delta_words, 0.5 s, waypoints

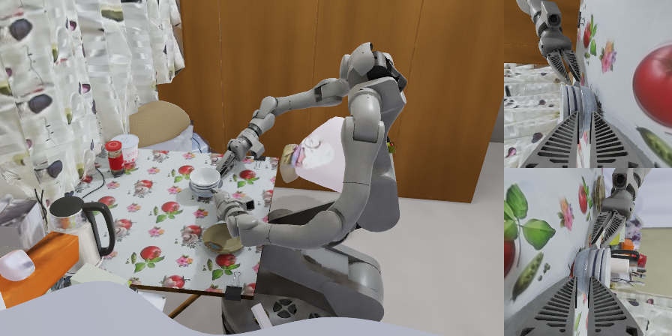R -134 1208 1726, -55 31 -77, -18 -95 -25, 21. L -146 1208 1589, -35 31 89, 12 95 -29, 20. Camera 1251, 0 56 83, 100 0 0

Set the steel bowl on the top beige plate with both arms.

R left 6 down 1 near 8 tipaway 0 close 21 L left 8 down 1 away 7 ccw 1 close 20
